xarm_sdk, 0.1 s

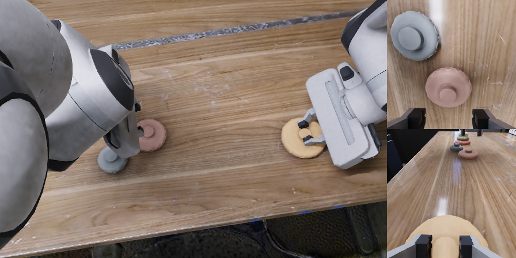R 444 -265 39, 1 74 -68, 100 0 1, 26. L 511 75 77, 0 -37 -93, 100 1 0, 45. Camera 83 34 797, 47 -8 -88, -17 -99 0
right.set_servo_cartesian([443.7, -265.4, 38.6, 179.5, -47.4, 90.2])
right.set_gripper_position(283)
left.set_servo_cartesian([511.5, 75.2, 76.9, -179.9, 21.6, 90.3])
left.set_gripper_position(491)

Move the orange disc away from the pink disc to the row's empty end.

right.set_servo_cartesian([445.1, -266.5, 34.7, 180.2, -48.0, 90.0])
right.set_gripper_position(224)
left.set_servo_cartesian([508.2, 75.6, 77.1, -179.5, 21.6, 90.2])
left.set_gripper_position(500)
